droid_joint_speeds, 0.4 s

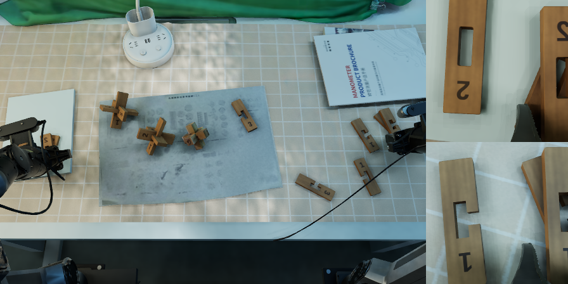R joints -36 109 -53 53 32 -98, 351 -442 21, 48 16 -86, 30 -95 -1, 45. L joints 18 84 -31 -10 18 12, 265 388 34, 36 11 -93, 31 -95 1, 43. Camera -21 -4 855, 38 1 -92, 2 -100 0

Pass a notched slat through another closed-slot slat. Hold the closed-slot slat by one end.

[0.01, 0.00, -0.01, -0.01, 0.00, 0.02, 1.00, -0.01, 0.00, 0.00, 0.02, 0.00, -0.05, 1.00]
